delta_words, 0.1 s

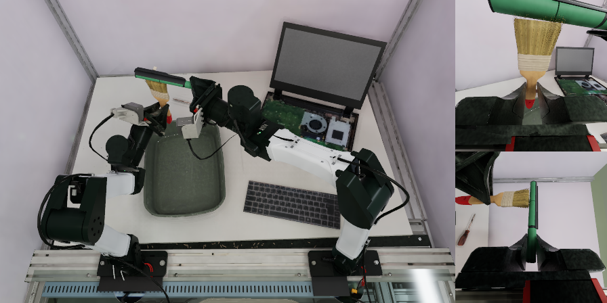R -111 605 568, -83 -1 55, 2 -100 0, 18. L -218 713 587, 37 -29 89, 91 -7 -40, 24. Camera 958, -3 86 51, 100 3 0

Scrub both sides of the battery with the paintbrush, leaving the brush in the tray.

R down 1 tipaway 0 close 18 L right 48 down 2 near 14 cw 7 close 24
